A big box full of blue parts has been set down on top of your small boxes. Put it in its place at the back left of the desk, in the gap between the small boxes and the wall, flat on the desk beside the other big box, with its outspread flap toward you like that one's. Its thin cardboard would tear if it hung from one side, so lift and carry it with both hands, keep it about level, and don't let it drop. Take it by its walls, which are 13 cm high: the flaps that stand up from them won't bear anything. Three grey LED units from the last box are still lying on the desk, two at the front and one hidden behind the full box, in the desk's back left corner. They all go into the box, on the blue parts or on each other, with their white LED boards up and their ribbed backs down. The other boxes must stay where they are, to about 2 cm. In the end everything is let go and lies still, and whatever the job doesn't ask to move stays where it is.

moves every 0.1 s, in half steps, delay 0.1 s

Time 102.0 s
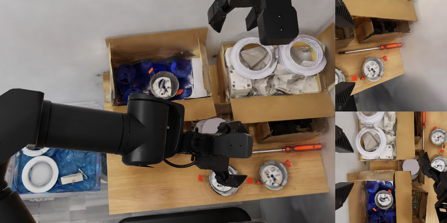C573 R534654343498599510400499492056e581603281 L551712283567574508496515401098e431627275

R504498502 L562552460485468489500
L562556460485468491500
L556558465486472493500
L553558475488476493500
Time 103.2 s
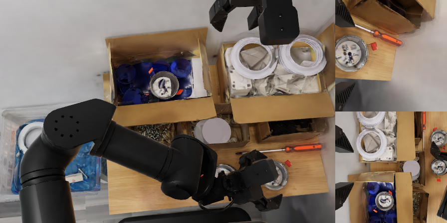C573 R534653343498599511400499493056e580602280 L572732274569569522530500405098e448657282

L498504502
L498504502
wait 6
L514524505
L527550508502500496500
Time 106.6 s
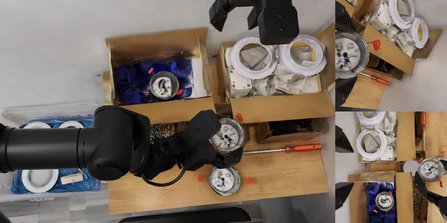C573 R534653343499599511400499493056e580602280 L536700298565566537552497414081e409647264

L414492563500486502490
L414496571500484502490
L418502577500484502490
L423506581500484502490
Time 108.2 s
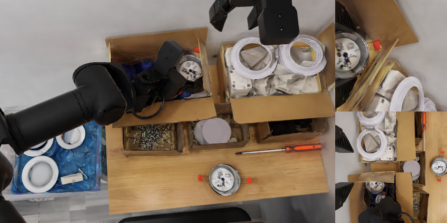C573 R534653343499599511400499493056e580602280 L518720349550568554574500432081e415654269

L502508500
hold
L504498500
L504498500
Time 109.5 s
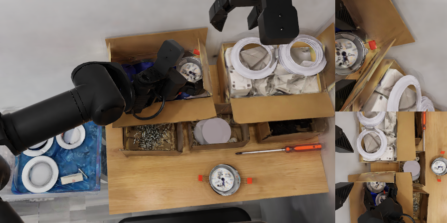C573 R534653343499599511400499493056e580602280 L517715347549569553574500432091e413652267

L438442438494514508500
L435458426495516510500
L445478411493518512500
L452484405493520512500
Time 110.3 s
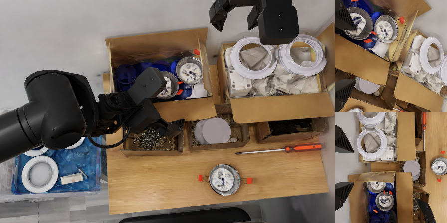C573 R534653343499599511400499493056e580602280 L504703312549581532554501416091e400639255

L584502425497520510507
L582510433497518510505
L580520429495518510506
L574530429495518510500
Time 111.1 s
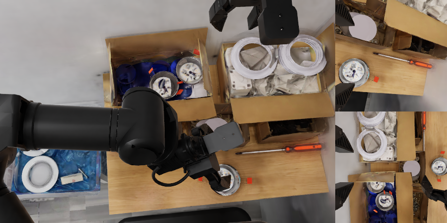C573 R534653343499599511400499493056e580602280 L534714282542590515529502404101e426634275

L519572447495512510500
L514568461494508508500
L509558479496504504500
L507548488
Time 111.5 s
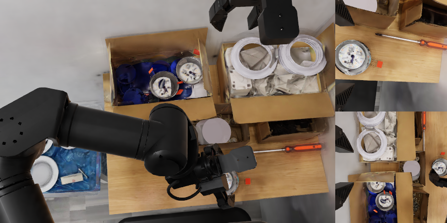C573 R534653343499599511400499493056e580602280 L539727273537592509522501402101e436640279

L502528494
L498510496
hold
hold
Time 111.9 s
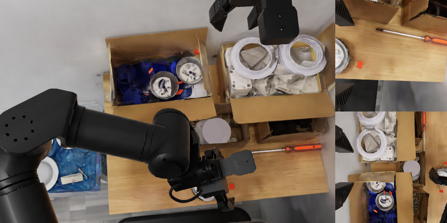C573 R534653343499599511400499493056e580602280 L539732271537592508521500402101e437644280

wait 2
L477516491500508502500
L457532483500514502500
L455546479498510502500
L463552482498506502500
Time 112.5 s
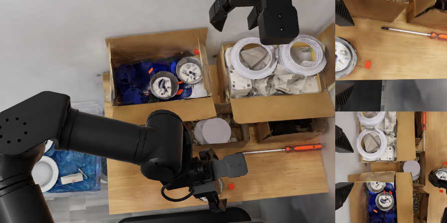C573 R534653343499599511400499493056e580602280 L534736271537593507516501401101e434645279

L475548485
L483542489
L492528492
L494520492
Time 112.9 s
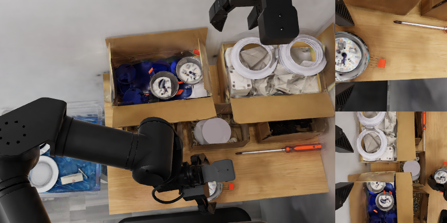C573 R534653343499599511400499493056e580602280 L530745269537593506514501401101e430651278

L498510498500500500460
L498506498498500500460
L500502498498500500460
L498504498500500500460
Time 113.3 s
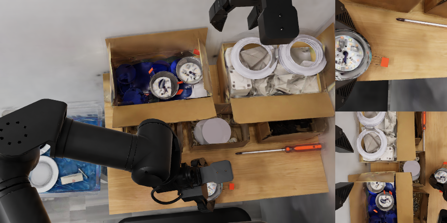C573 R534653343499599511400499493056e580602280 L529746268537593505513500401086e430652277

L498502500500500500460
L498502498500500500460
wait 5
L496480500500498502490
L494460502500494502490
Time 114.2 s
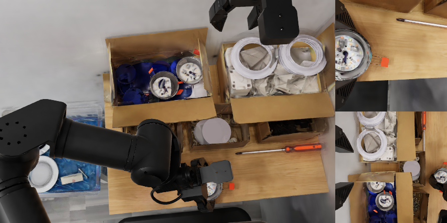C573 R534653343499599511400499493056e580602280 L529746268537593505514500401086e429651277

L491426517502486502490
L481408523504476504490
L478408533506470506490
L476416534506468506490
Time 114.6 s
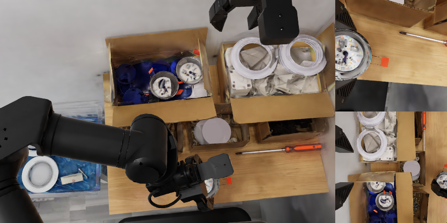C573 R534653343499599511400499493056e580602280 L525733270532594509528500404086e426643276

L476424537506466506490
L476430539506464504490
L479438543508464504490
L479442543508466504490
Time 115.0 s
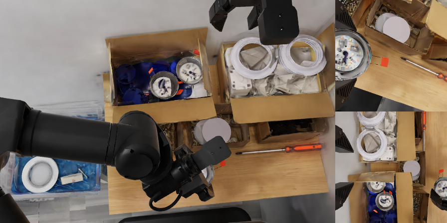C573 R534653343499599511400499493056e580602280 L519719277523595520552505415086e423632272

L481448543506466502490
L481450547508464500490
L483456551508464498490
L485460553508464498490
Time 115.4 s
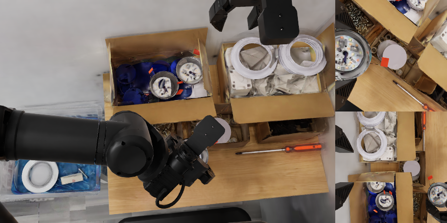C573 R534653343499599511400499493056e580602280 L514709286515595529573509432086e420626269

L488464559510464495490
L490466563510466493490
L490472563510466493490
L492476567512464493490
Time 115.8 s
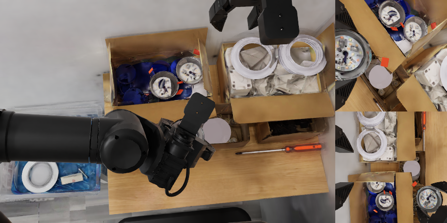C573 R534653343499599511400499493056e580602280 L510703298509592537588510454086e418625267

L492482565510464491490
L490488563510466491490e508490502
L488492563510466491490e512488503
L486492563510466491490
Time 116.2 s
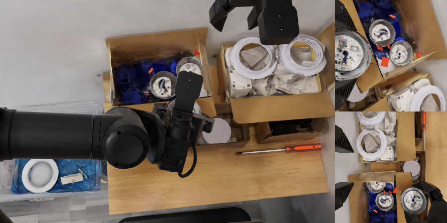C573 R534653343499599511400499493056e580602280 L508700311503589545598507479086e419625268

L482496559508464492490
L479502555506464494490
L475504550504466494490e519496509
L473506548502464492490e518492507
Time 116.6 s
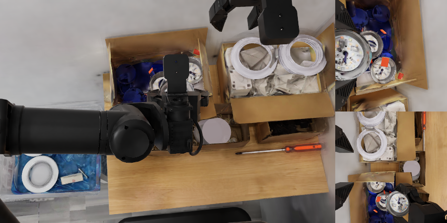C573 R534653343499599511400499493056e580602280 L504700323495587549600502506086e422626270

L467504544502464494490
L462506538502464496490
L460512532498464496490
L460514530496464494490
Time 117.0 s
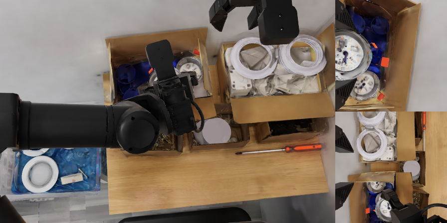C573 R534653343499599511400499493056e580602280 L496702331486587547595498532086e424626272

L456516529496464494490
L453518525496464494490e510504507
L453522521494464496490e510506507
L451522521494464496490
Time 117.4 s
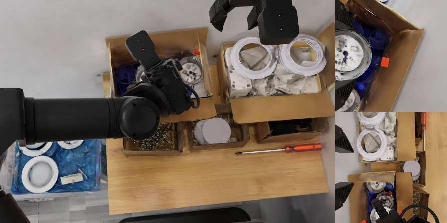C573 R534653343499599511400499493056e580602280 L486706336477589538583497556086e426629273

L451534517494466496490
L453540515494468496490
L461548510492474496490
L469552510494478496490
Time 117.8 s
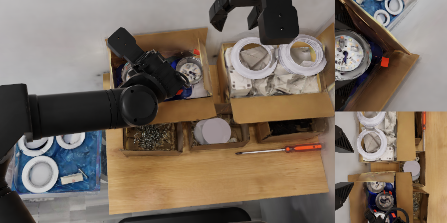C573 R534653343499599511400499493056e580602280 L476714339471592527567499574086e426634275

L482544505498486498490
L492536502498494500490
L498522502e498526502
L500514504e496522500
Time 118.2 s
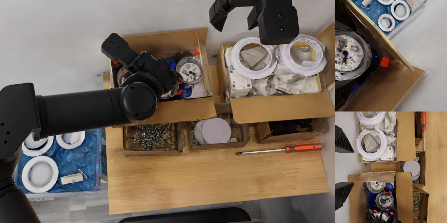C573 R534653343499599511400499493056e580602280 L472723340469593522560501580086e427639276

L504506502
L504498502
L504498502
L504498502
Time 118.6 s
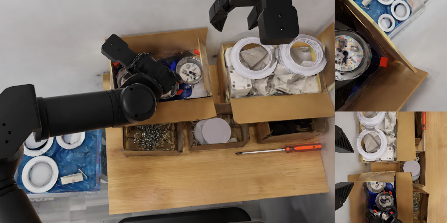C573 R534653343499599511400499493056e580602280 L471724340469593522560501580086e427641276

L504496502
L504496502
L504498502
L504498502
L504496502
L504496502
L504498502
L504498502
L504496502
L504496502
L504498502
L504498502
L504496502
L504496502
L504498502
L504498502
L504496502
L504496502
L504498502
L504498502
L504496502
L504496502
L504498502
L504496502502500498514
L504494502502500498511
L514476505504502498509
L524458507506506498500
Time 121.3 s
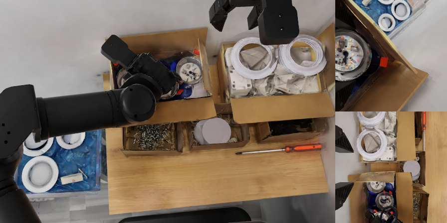C573 R534653343499599511400499493056e580602280 L472724340470593522560500580094e427641276

L553446515514514493500
L577444521519522491500
L589450519523526491500
L589456517523528491500
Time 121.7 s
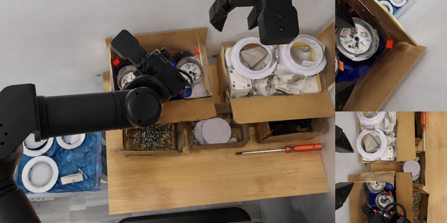C573 R534653343499599511400499493056e580602280 L483714343477591535569490572096e428638276

L583460509519530491500
L577456507520532493500
L552440491514534495500
L529428476508534500500
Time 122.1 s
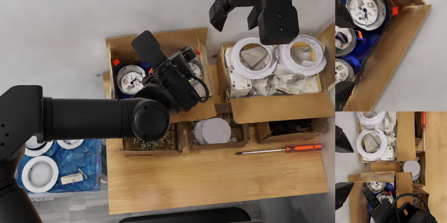C573 R534653343499599511400499493056e580602280 L498706345492586551582477552096e428635275

L482420467498524506500
L447424453489516511500
L427428456487506511500
L423434457487502513500
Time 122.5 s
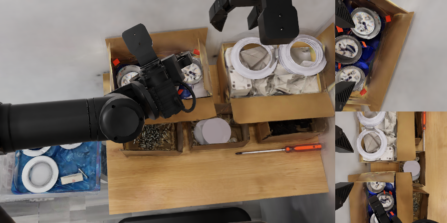C573 R534653343499599511400499493056e580602280 L492693336495588547590484540096e417627268

L428444462487500511500
L436452468487498511500
L446462475490498509500
L457468483492498506500
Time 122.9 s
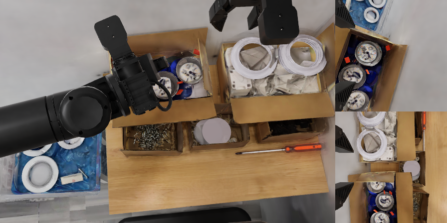C573 R534653343499599511400499493056e580602280 L477684327486592536591497542096e409623259

L477480491
L496488502
L502494502
L502494502
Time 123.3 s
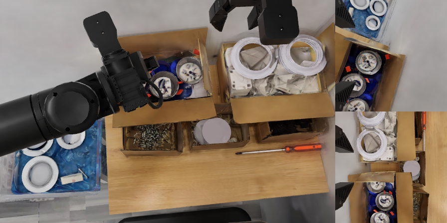C573 R534653343499599511400499493056e580602280 L473682326483593533591501542096e407622257

L502496500
L502496500
L502496500
L502496500
L502496500
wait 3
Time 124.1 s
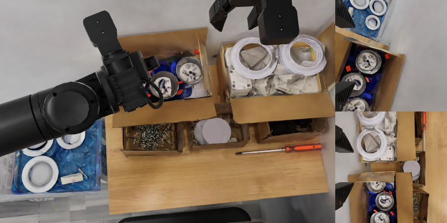C573 R534653343499599511400499493056e580602280 L473681326484593534591501542096e407622257

hold
hold
hold
hold
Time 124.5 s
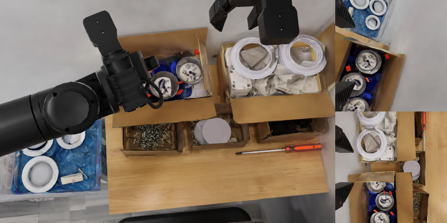C573 R534653343499599511400499493056e580602280 L473681326484593534591500542096e407622257

hold
hold
hold
hold
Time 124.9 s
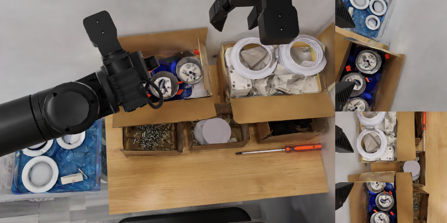C573 R534653343499599511400499493056e580602280 L473681326484593534591500542096e407622257

hold
hold
hold
hold
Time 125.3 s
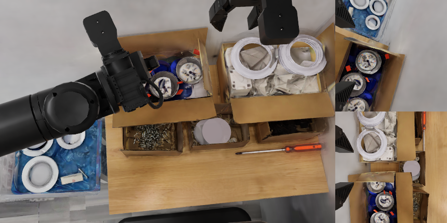C573 R534653343499599511400499493056e580602280 L473681326484593534591500542096e407622257

done
